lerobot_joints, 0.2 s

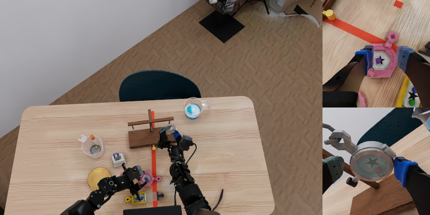R joints 27 5 -24 36 55 15 34, 426 -76 127, 98 16 -10, 4 -71 -70, 70. L joints -21 -39 60 76 -24 -24 -1, 244 43 74, 33 -71 -62, -91 -42 0, 33. Camera -29 -26 1299, 44 -2 -90, -6 -100 -1
{"right_j1.pos": 27.1, "right_j2.pos": 4.5, "right_j3.pos": -24.2, "right_j4.pos": 35.7, "right_j5.pos": 54.9, "right_j6.pos": 15.3, "right_j7.pos": 34.1, "right_grip.pos": 73, "left_j1.pos": -21.3, "left_j2.pos": -38.6, "left_j3.pos": 59.8, "left_j4.pos": 75.9, "left_j5.pos": -24.0, "left_j6.pos": -24.4, "left_j7.pos": -1.2, "left_grip.pos": 34}

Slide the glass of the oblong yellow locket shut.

{"right_j1.pos": 17.7, "right_j2.pos": 8.0, "right_j3.pos": -23.9, "right_j4.pos": 49.6, "right_j5.pos": 55.4, "right_j6.pos": 11.6, "right_j7.pos": 32.5, "right_grip.pos": 73, "left_j1.pos": -21.1, "left_j2.pos": -41.9, "left_j3.pos": 61.0, "left_j4.pos": 74.4, "left_j5.pos": -20.2, "left_j6.pos": -28.0, "left_j7.pos": -8.1, "left_grip.pos": 36}
